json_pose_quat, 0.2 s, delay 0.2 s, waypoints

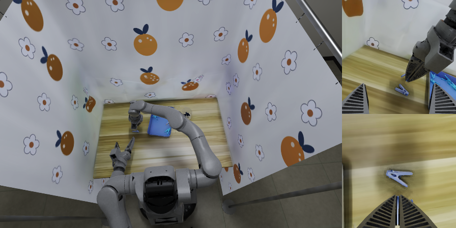R 521 196 44, 15 13 -98, 10 98 15, 4. L 345 253 153, 92 -3 -40, 11 -95 31, 119. Camera -146 -44 1385, 48 -3 -88, -8 -100 -1
{"right": {"position": [0.521, 0.196, 0.044], "rotation": [0.074, 0.058, 0.993, 0.070], "gripper": 0.004}, "left": {"position": [0.345, 0.253, 0.153], "rotation": [0.101, 0.827, 0.130, 0.537], "gripper": 0.119}}

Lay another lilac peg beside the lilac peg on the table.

{"right": {"position": [0.523, 0.204, 0.031], "rotation": [0.078, 0.071, 0.992, 0.073], "gripper": 0.000}}
